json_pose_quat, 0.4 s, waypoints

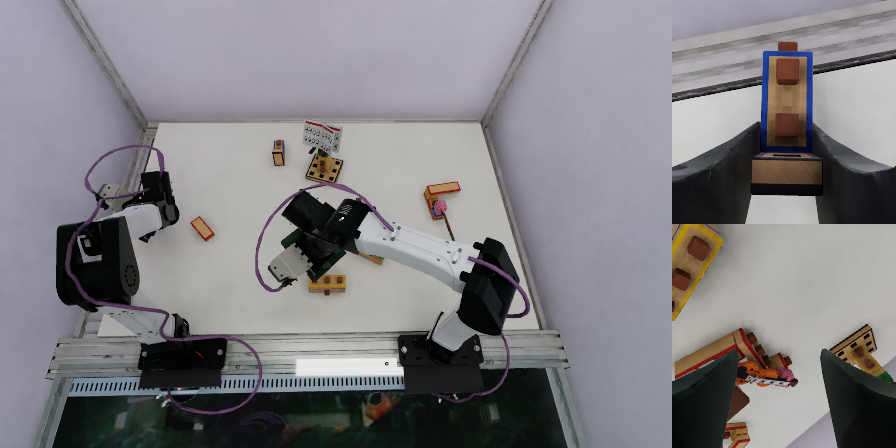R 214 -13 158, 18 34 -92, 68 63 36, 59. L 323 479 59, 18 85 -50, 98 -21 -1, 31. Camera -154 -36 928, 48 -3 -88, -2 -100 2
{"right": {"position": [0.214, -0.013, 0.158], "rotation": [0.015, 0.382, 0.903, 0.195], "gripper": 0.059}, "left": {"position": [0.323, 0.479, 0.059], "rotation": [0.315, -0.676, -0.542, -0.387], "gripper": 0.031}}

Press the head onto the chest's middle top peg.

{"right": {"position": [0.200, 0.007, 0.155], "rotation": [-0.130, 0.471, 0.810, 0.325], "gripper": 0.058}, "left": {"position": [0.323, 0.478, 0.059], "gripper": 0.000}}
